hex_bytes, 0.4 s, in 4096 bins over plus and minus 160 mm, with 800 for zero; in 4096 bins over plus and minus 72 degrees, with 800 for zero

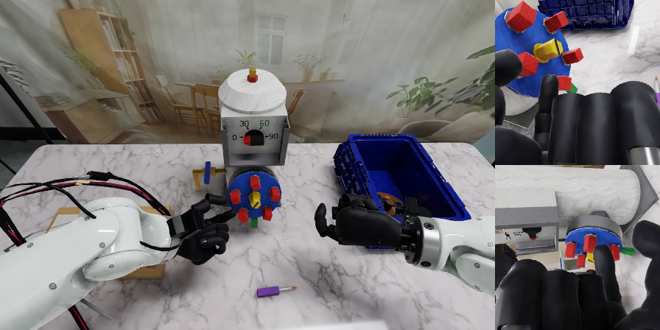R 179 446 285, -17 67 72, 95 32 -7, 28, tips -17 -138 197, -5 -169 191, -30 -138 95, -13 -136 83, 2 -128 80. L -40 455 298, 65 -18 74, 36 93 -10, 29, tips -34 148 186, -23 175 182, -29 139 86, -18 136 76, 1 130 70. Camera 624, 0 73 68, 100 0 0

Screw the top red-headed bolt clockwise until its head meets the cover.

800800800800800800A5A80080080080080080080080080080080080080080080089E78A71C93EA25A3CA92800800800800800800800800800800800800800800800
